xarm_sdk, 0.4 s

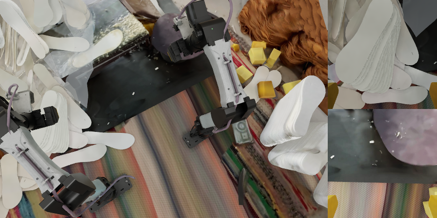R 271 -298 316, 46 -1 -89, -3 -100 -1, 94. L 333 296 275, 44 -11 -89, -28 -96 -2, 94. Camera -113 43 1023, 29 -19 -94, -54 -84 0
right.set_servo_cartesian([270.8, -297.9, 316.2, -179.6, -27.2, -1.8])
right.set_gripper_position(850)
left.set_servo_cartesian([333.2, 295.6, 275.1, -178.6, -26.7, -16.9])
left.set_gripper_position(850)

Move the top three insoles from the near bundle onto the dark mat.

left.set_servo_cartesian([391.2, 288.8, 233.6, -177.8, -26.2, -38.7])
